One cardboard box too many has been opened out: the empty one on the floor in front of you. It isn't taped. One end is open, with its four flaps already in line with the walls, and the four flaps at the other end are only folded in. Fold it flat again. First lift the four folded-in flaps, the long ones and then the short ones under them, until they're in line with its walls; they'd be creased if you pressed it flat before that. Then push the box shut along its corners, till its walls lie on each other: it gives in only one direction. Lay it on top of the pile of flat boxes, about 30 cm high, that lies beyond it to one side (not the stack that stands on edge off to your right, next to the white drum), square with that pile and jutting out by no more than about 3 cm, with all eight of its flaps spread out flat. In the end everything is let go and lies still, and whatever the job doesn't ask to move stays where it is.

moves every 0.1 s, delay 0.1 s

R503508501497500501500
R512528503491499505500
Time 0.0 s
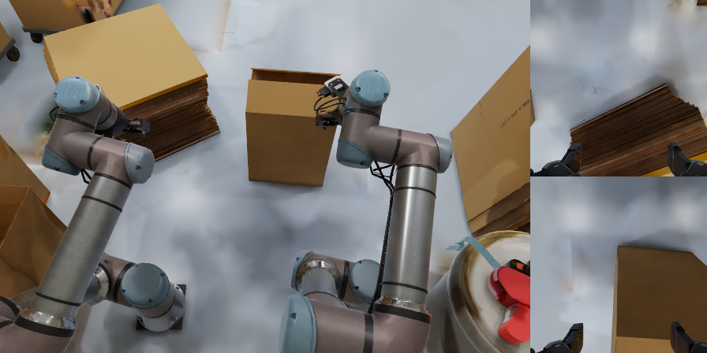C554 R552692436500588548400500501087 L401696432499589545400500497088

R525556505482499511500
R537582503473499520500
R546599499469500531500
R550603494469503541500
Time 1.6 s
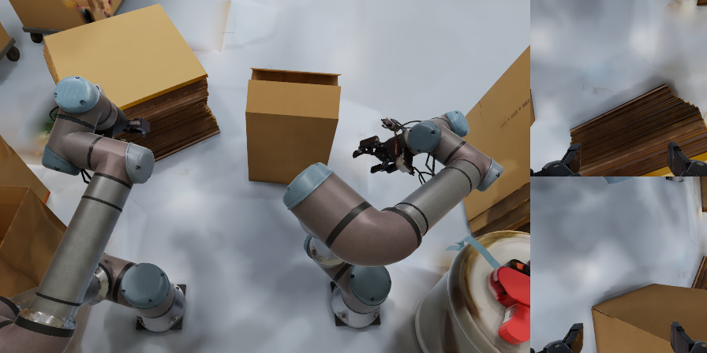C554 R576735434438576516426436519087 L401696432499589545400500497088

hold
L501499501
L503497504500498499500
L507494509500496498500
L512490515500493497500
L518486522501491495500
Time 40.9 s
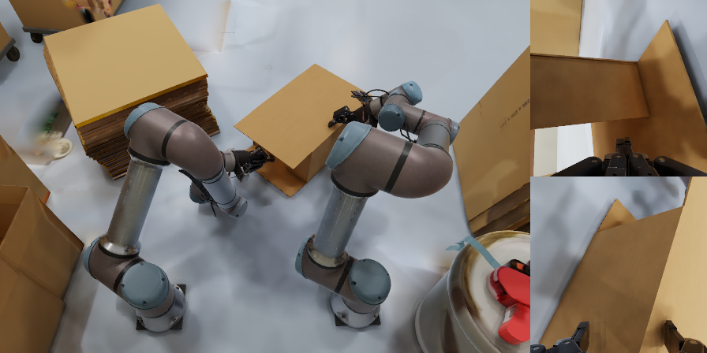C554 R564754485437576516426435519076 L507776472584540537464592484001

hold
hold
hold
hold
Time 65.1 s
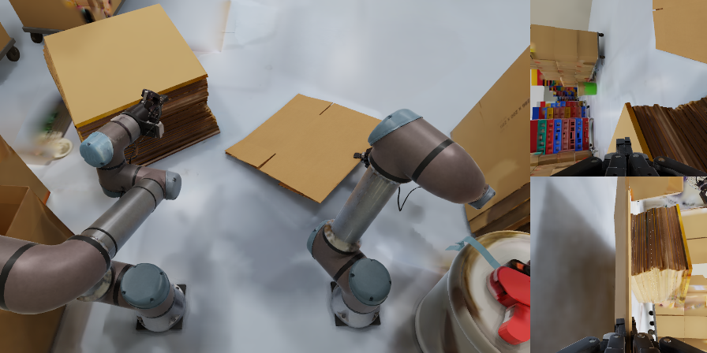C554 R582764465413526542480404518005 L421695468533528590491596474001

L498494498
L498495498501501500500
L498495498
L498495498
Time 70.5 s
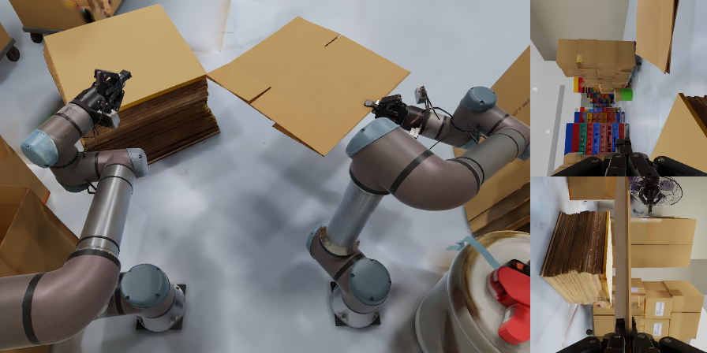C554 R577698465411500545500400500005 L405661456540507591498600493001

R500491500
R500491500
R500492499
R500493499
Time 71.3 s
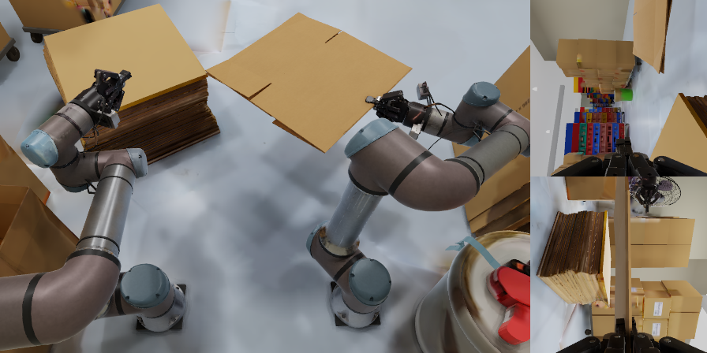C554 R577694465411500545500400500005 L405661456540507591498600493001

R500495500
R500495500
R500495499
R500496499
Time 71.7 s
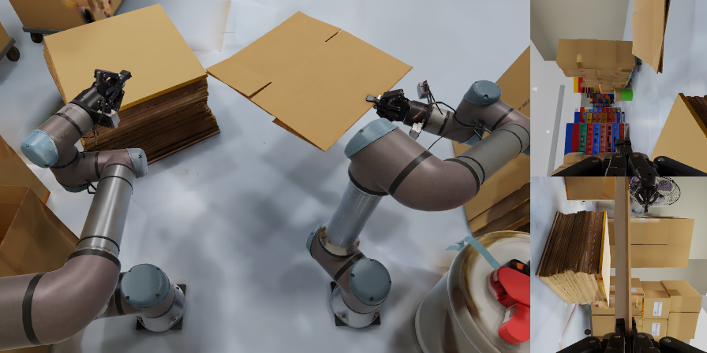C554 R577693465411500545500400500005 L405661456540507591498600493001

R499496499
R500496499
R500495500
R500496500
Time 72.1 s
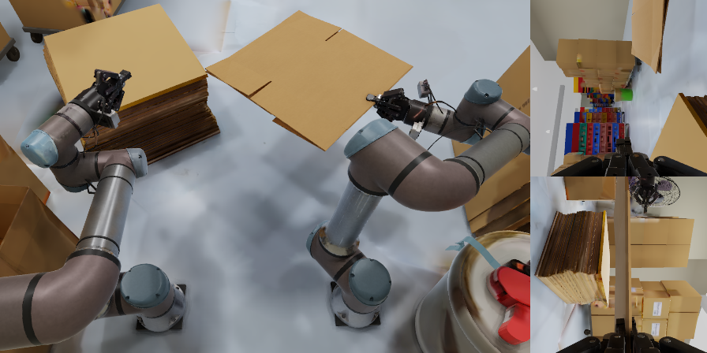C554 R577692465411500545500400500005 L405661456540507591498600493001

R500497500
R500498500
hold
hold
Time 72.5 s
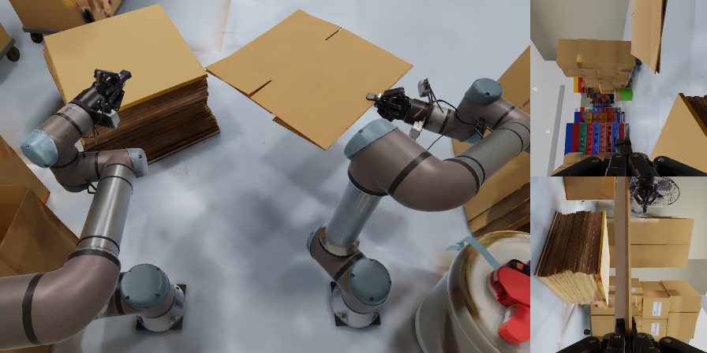C554 R577691465411500545500400500005 L405661456540507591498600493001

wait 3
R498500502
R494500508
R486500518501501500494
R476501530500502500494
R465502543500503500494
R453502554500504500494
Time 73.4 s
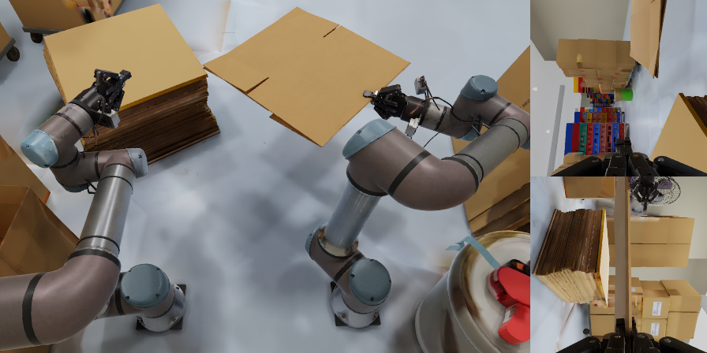C554 R573691469411500545500400500005 L405661456540507591498600493001

R440502564500504500494
R426502571500505500494
R412503575500505500494
R398503577500506500494
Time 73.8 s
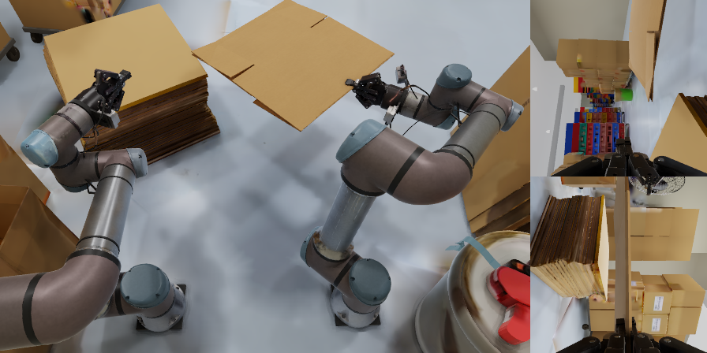C554 R560691483412500548499400500005 L405661456540507591498600493001

R418503559500505500494
R408503557500505500494
R396504554500505500494
R377505553500506500494
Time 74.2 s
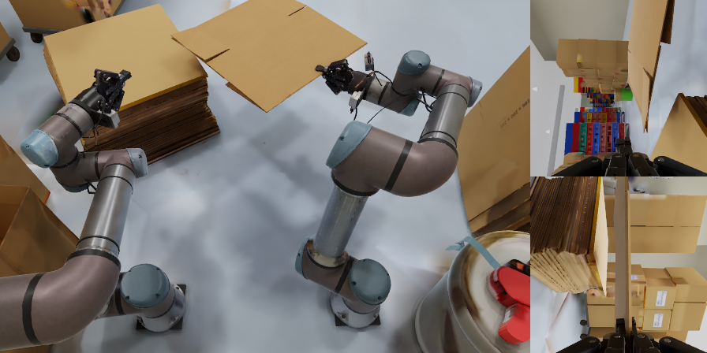C554 R538691500415500552499400500005 L405661456540507591498600493001

R399504540500505500494
R387505535499505500494
R377505528500506500494
R401505520499504500494
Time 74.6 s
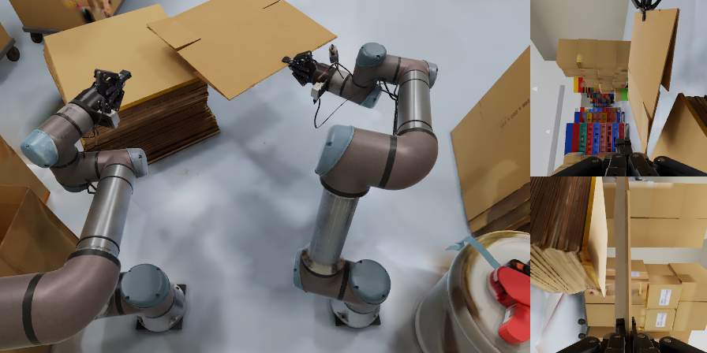C554 R512692511417501556499400500005 L405661456540507591498600493001

R387505514500505500494
R376506506500505500494
R400505502500504500494
R388506494500505500494
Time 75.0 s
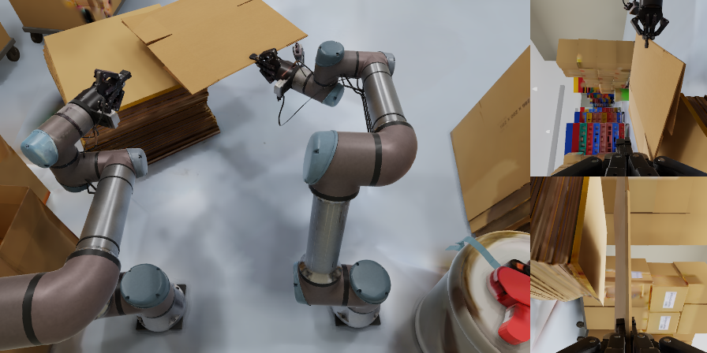C554 R484693515419501559499400500005 L405661456540507591498600493001

R382506485500505501494
R371507475500506501494
R397506478500505501494
R397506470500505500494
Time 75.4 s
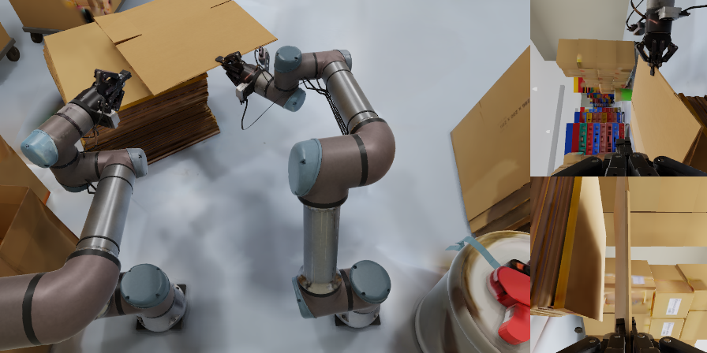C554 R456694512422500562499400500005 L405661456540507591498600493001

R400506464500505500494
R399506456500505500494
R402507451500504500494
R411506450500504500494
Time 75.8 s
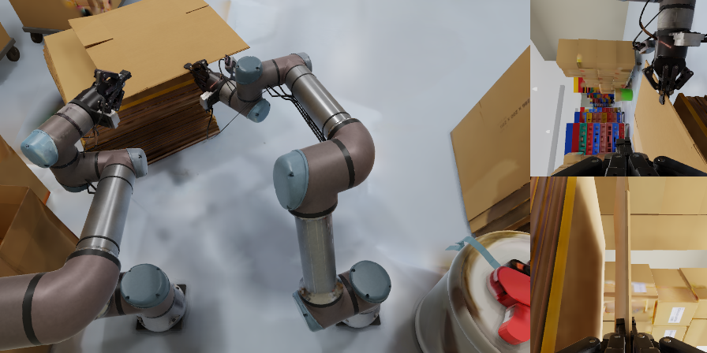C554 R432696504425500566500400500005 L405661456540507591498600493001

R424506453500503500494
R439505460
R457504470
R473503481
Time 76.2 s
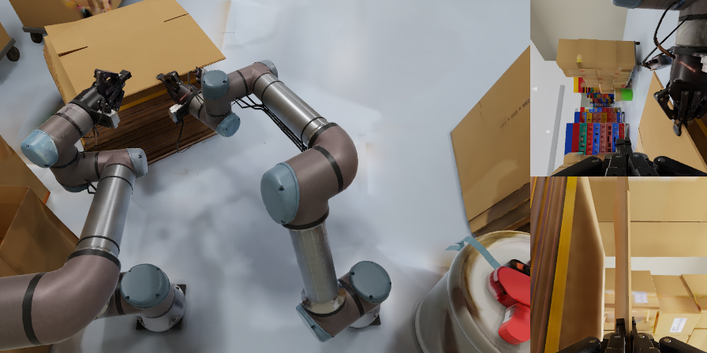C554 R413697493426500568500400500005 L405661456540507591498600493001

R484503489
R492502495
R496502498
R498502500
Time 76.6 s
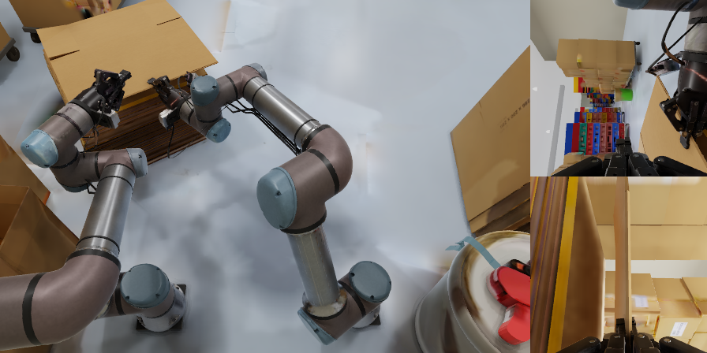C554 R408697489427500568500400500005 L405661456540507591498600493001

R499502501
hold
hold
hold
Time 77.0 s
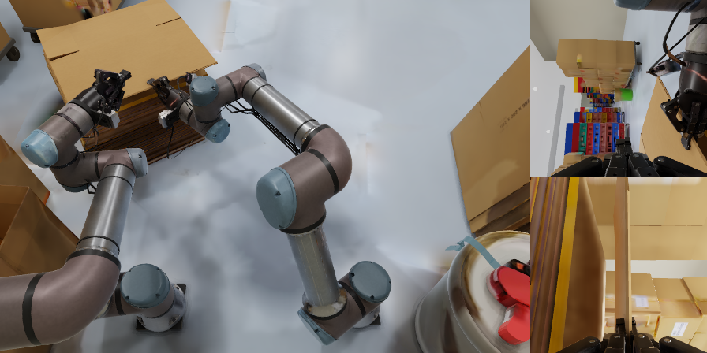C554 R407697489427500568499400500005 L405661456540507591498600493001

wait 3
R500504500 L497500505499499500500
R500508500500501500494 L493501510498498500500
R500513500 L490501516497497499500
R501517500 L488501519496496499500
R500519499 L487501521495496498500
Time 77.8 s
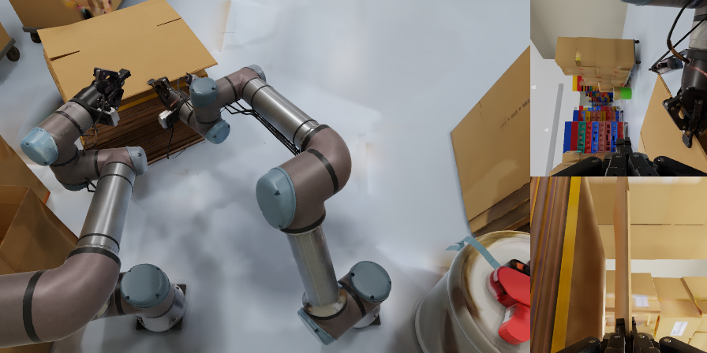C554 R407699490427500568500400500005 L404661458539508592498600492001

R500520499 L487501521495496498500
R500519499 L487501520495496498500
R500519499 L487502520495496499500
R500519499 L486502520495496499500
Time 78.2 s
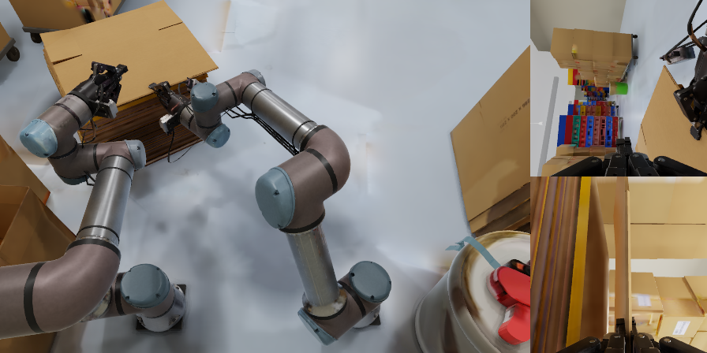C554 R407703489427500569500400500005 L401662462536511593500599488001

R500519499 L486502521495496499500
R500520499 L485502521495495499500
R500520500 L485503521495495498500
R499520500 L485503521496495498500
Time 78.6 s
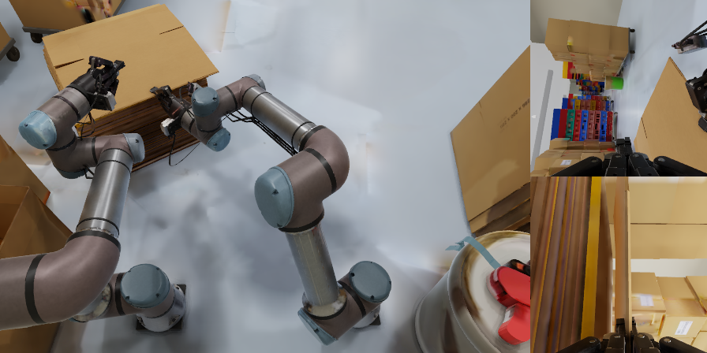C554 R407707489427500569500400500005 L398662467533514593501599484001

R499519500499501500494 L486503520496495498500
R500516499 L486503520496495499500
R500514499 L486503519496495499500
R500512499 L485503520495495499500
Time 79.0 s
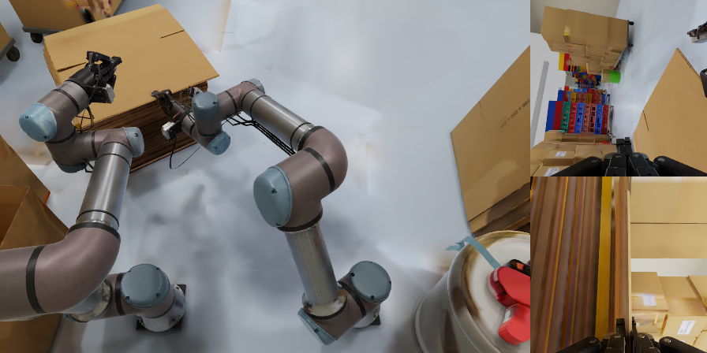C554 R407711490428500569500400500005 L395663472529517594504598481001

R500511499 L485504520495495499500
R500511499 L484504520495495499500
R500511499 L484504520495495499500
R500510499 L485504518496496499500
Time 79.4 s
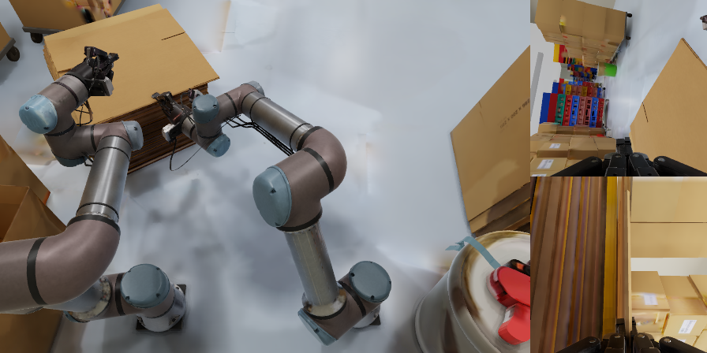C554 R407713490428500569500400500005 L391663477526521594505597477001

R500508499 L485504518496496499500
R500506499 L485504518496496498500
R500505499 L485505519495495498500
R500505499 L484505519495495498500
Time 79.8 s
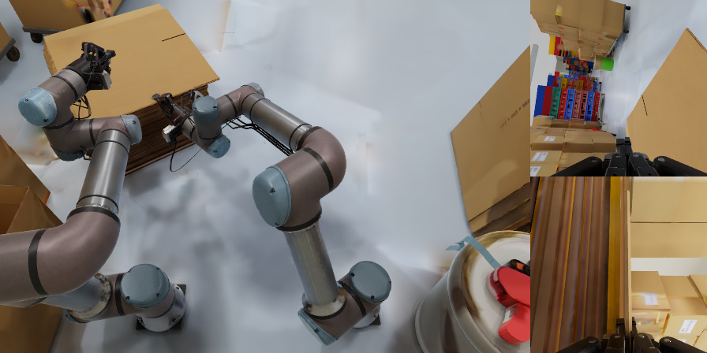C554 R407714490428500569500400500005 L388664481523524595507596474001

R500504499 L484505519495495499500
R500503499 L484505519495495499500
L486505517496495499500
L485505517496495499500
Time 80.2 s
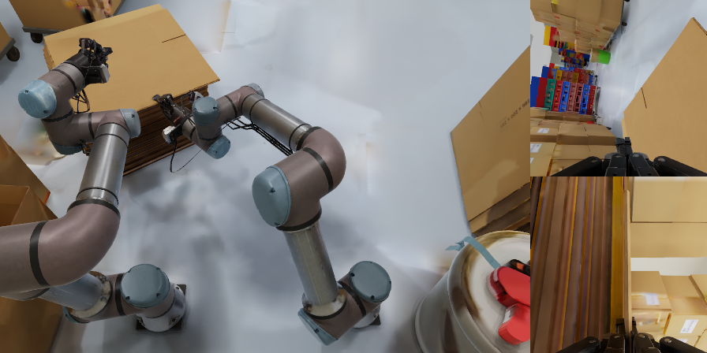C554 R407715489428500569500400500006 L384665485519527594509595471001

L485506517496495499500
L484506517496495499500
L483507518495495499500
L483507518495495499500
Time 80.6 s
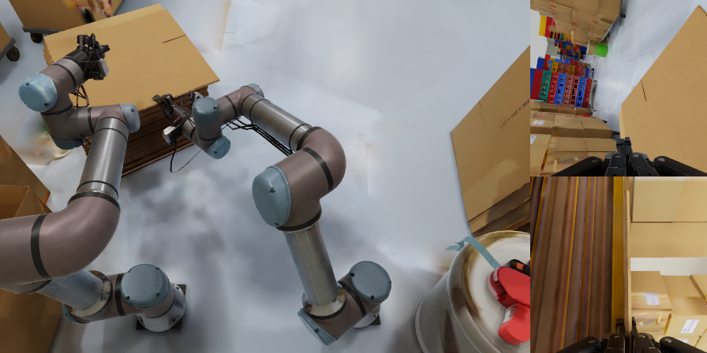C554 R407716489428501569500400501006 L381667489515530594511594468001

L483507518495495499500
L486506515496495499500
R500499500501500500530 L485506515496495499500
R500499500501500500530 L485507515496495499500
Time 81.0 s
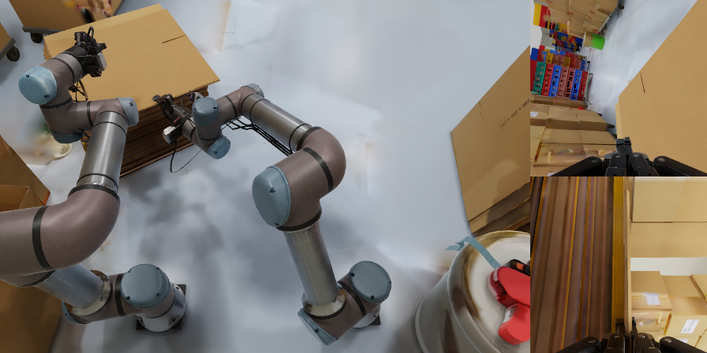C554 R407716489428501569500400501006 L377668493512534593513593465001

R500499500501500500530 L484507516496495499500
R500499500500500500530 L483508516495495500500
R500498501500500501519 L483508517495495500500
R500497501 L482508517495495500500
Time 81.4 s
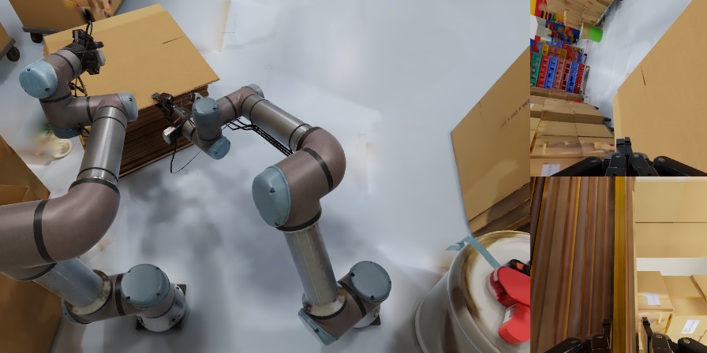C554 R407716489428501569499400501034 L373670497508537593515591462001

R500497501 L486507514496496499500
R503498497 L485507513496495499500
R505498493 L485507513496495499500
R508499489 L484508514496495499500
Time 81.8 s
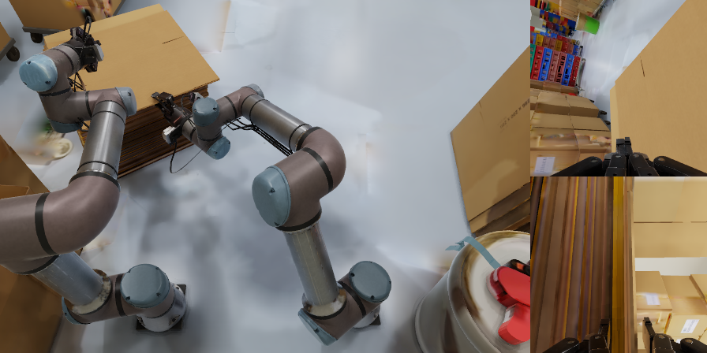C554 R407716489428500569500400501036 L369671501505540591517590460001

R509498486 L483509515495495500500
R510499484 L482509516495495500500
R510499484 L482509516495494500500
R508499487 L485507512496496500500
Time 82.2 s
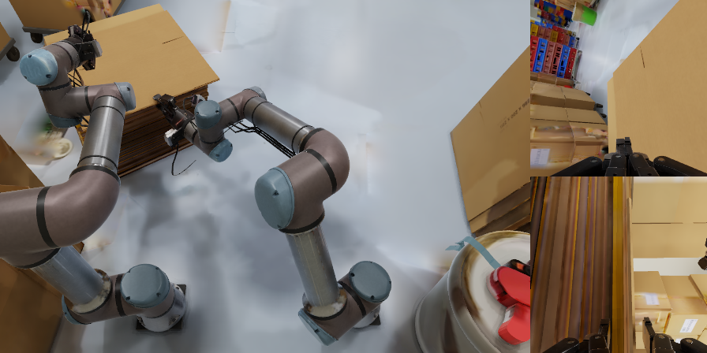C554 R409716486428500569500400501036 L366673504501543590519588457001

R508500486 L485508512496495499500
R508500486 L485508512496495499500
R509500485 L484509513496495499500
R510499484 L483510514496495500500
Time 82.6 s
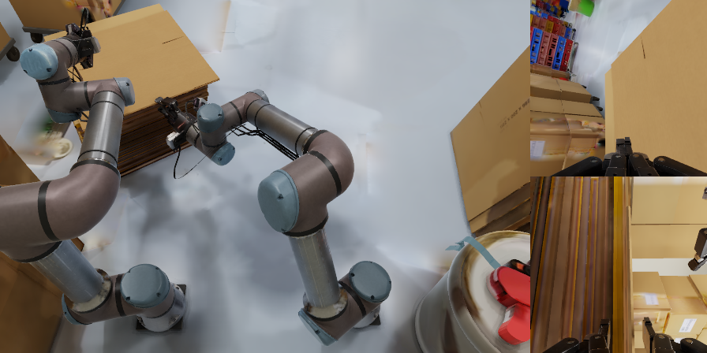C554 R411716483428500569500400501036 L362675507498546589521587455001

R510499483 L482511514495495500500
R510499483 L482511514495495500500
R508499487501500500463 L481511513495494500500
R505500491501500500463 L481511513495494500500
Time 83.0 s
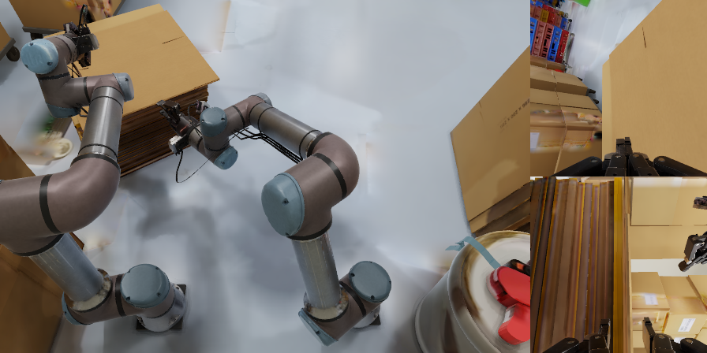C554 R413716479428500569500400501036 L358677510494550587523585453001

R503500494500500500463 L481511513495494500500
R502500497 L481511513495494500500
R501499498500500499478 L480511513495494500500
R501499498500500499493 L481511512495495500500
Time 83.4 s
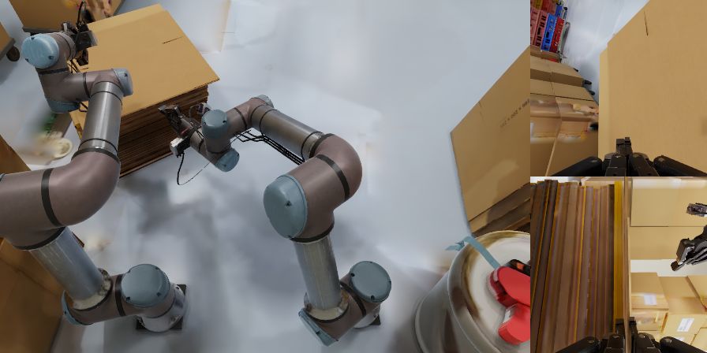C554 R414716478428500569501400500003 L354680513490553584526583451001

R497500504 L481511512495495500500
R494500509 L481512512495495500500
R491499515 L481512512495494500500
R488501519 L481513512495494500500
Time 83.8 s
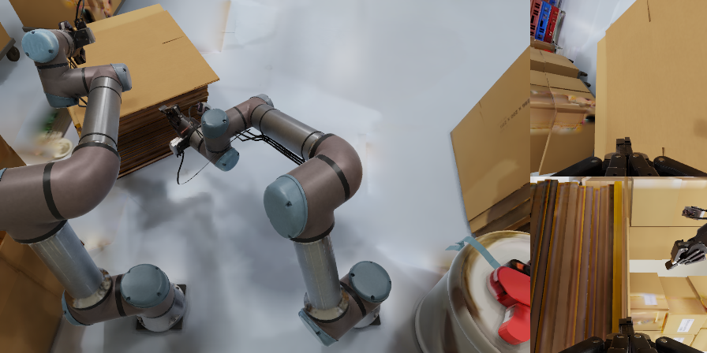C554 R414715478428500569500400500000 L349682516486556581528581449001

R487501521 L481513512495494500500
R488501520 L482512510496494500500
R489502520 L482512510496494500500
R489502521 L482512509495494500500
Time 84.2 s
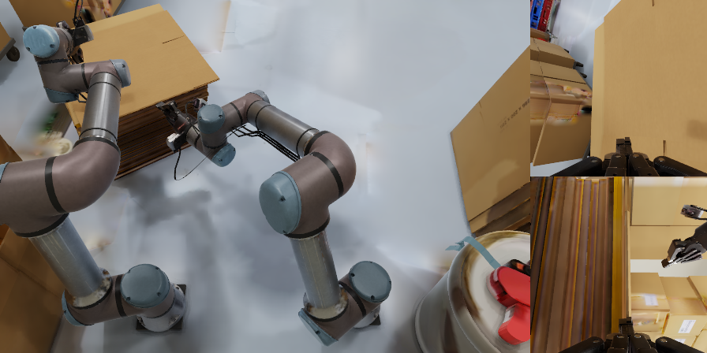C554 R411715482428500569500400500000 L345685519482559578530579447001

R488502522 L481512510495494500500
R488501523 L481513510495495500500
R488501523 L480513510495495500500
R489501521 L482512509495495500500
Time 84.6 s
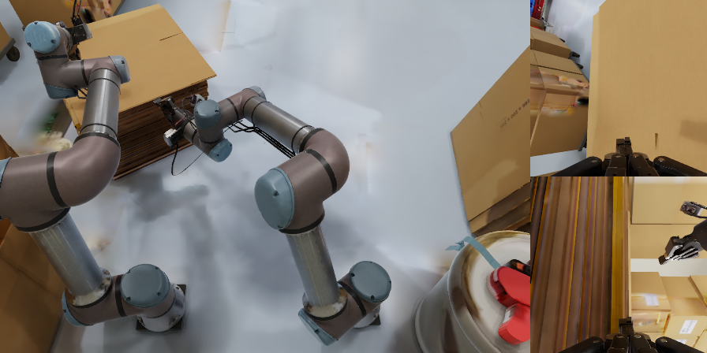C554 R408715487428500569500400500000 L341688521479562575533577445001

R495498512500500500540 L482512508495495501500
R500495503500500500540 L482512508495495501500
R505492495500500500540 L482513508495495501500
R508490489500500500540 L482513508495494501500
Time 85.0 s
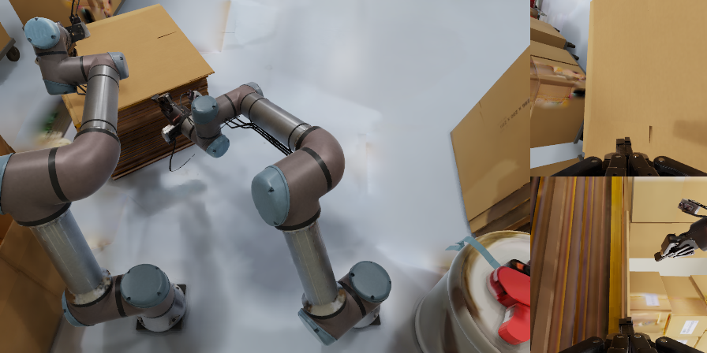C554 R406715490428500569500400500007 L336690523475565572535575444001

R510487486500500500540 L481513508495494501500
R510488485500500500540 L482512507496494500500
R509485487500500500540 L482512506496495500500
R507483490500500500540 L483512506496495500500
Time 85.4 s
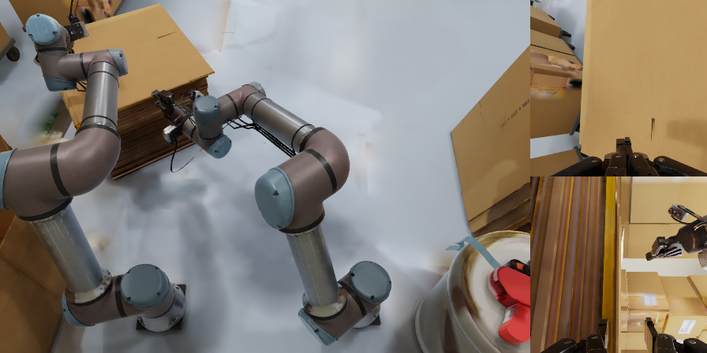C554 R408712487428500569500400500045 L332693525472568568537573443001

R506480492500500500536 L483513506496495501500
R505479493500500500520 L483513506495495501500
R504478494500500500508 L484512506496495501500
R503478495500500501507 L484512505496495501500
